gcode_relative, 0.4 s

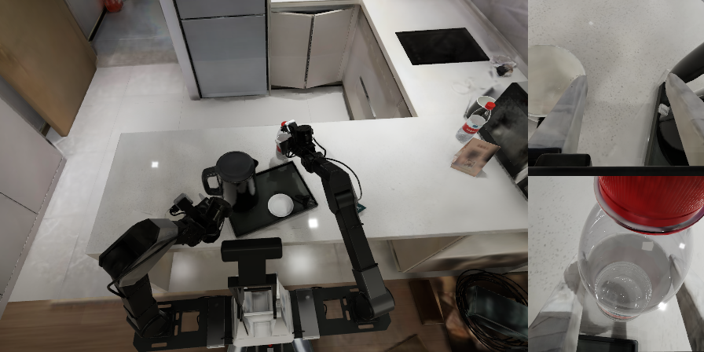R 652 -135 120, 81 37 -45, 42 -91 0, 62. L 345 213 172, 78 42 -46, 57 -78 27, 66. Camera -107 -22 1022, 54 -1 -84, -6 -100 -2

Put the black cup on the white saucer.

T1 G91 G1 X0.3 Y-1.6 Z-1.8 A-0.1 B0.1 C-0.2 S21.8
T2 G91 G1 X-10.2 Y35.3 Z-20.6 A1.4 B9.5 C11.3 S90.6
